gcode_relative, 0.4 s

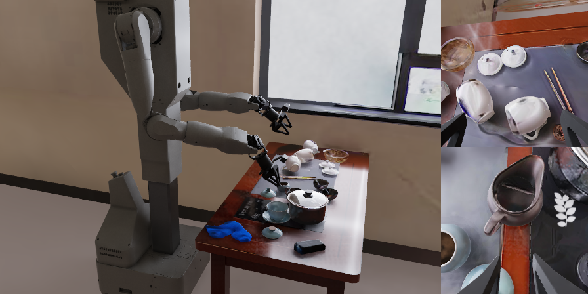R 615 -79 84, 56 -1 -83, 0 -100 1, 31. L 603 285 231, 78 7 -62, -2 -99 -15, 89. Base. Camera 882 -1813 892, -28 90 -34, 95 30 0

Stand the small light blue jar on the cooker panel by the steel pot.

T1 G91 G1 X-12.8 Y73.8 Z-11.3 A0.7 B1.1 C-7.0 S89.9
